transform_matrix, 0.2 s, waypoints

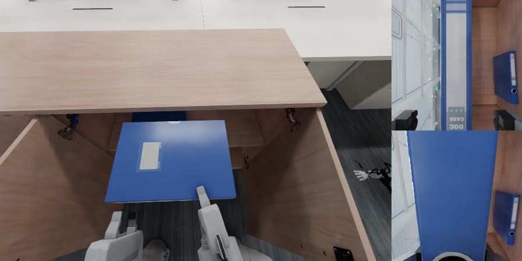R 264 -29 837, 96 26 0, 0 0 -100, 35. L 217 152 837, 100 1 0, 0 0 -100, 71. Camera 221 -11 1248, 48 -3 -88, -4 -100 1
right matrix: 0.262 0.000 0.965 0.264 -0.965 -0.001 0.262 -0.029 0.001 -1.000 0.000 0.837; gripper: 0.035
left matrix: 0.006 0.000 1.000 0.217 -1.000 0.003 0.006 0.152 -0.003 -1.000 0.000 0.837; gripper: 0.071

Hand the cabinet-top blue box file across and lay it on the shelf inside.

right matrix: 0.263 0.002 0.965 0.264 -0.965 0.001 0.263 -0.029 0.000 -1.000 0.002 0.837; gripper: 0.000
left matrix: 0.006 -0.001 1.000 0.217 -1.000 0.003 0.006 0.152 -0.003 -1.000 -0.001 0.837; gripper: 0.072
